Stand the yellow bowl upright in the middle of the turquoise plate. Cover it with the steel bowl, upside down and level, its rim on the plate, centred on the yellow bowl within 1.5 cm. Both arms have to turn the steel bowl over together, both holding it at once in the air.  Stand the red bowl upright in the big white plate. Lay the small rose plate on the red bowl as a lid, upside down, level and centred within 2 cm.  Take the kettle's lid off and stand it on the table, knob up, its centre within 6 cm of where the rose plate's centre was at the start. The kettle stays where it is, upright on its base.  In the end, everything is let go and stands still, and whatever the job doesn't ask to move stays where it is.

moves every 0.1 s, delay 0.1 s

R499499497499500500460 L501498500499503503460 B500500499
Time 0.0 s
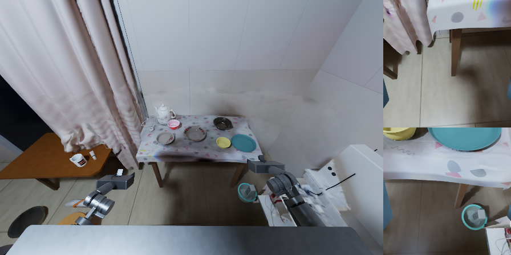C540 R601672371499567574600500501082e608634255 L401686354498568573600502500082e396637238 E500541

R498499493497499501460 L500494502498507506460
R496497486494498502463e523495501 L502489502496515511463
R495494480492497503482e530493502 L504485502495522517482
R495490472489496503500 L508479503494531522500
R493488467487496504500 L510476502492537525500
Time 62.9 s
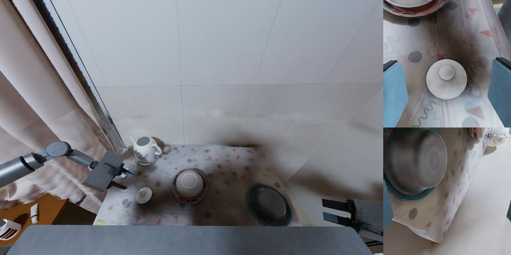C541 R630649291426550545457414526081e664583207 L423653324567573491487500401055e340595277 E500541

hold
hold
hold
hold
hold
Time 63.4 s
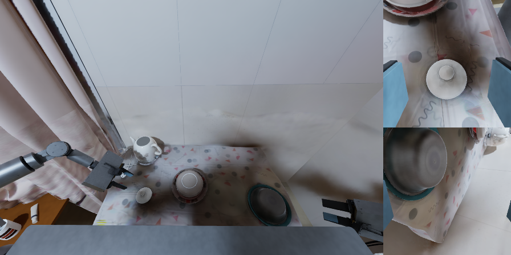C541 R630649291426550545457414526081e664583207 L423653324567573491487500401055e340595277 E500541

hold
hold
hold
hold
hold
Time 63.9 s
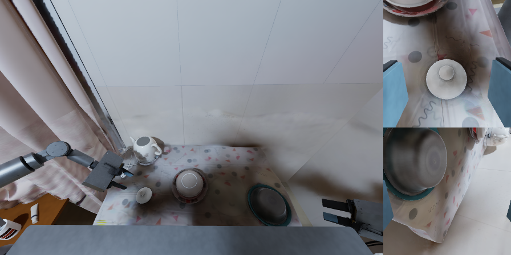C541 R630649291426550545457414526081e664583207 L423653324567573491487500401055e340595277 E500541

done
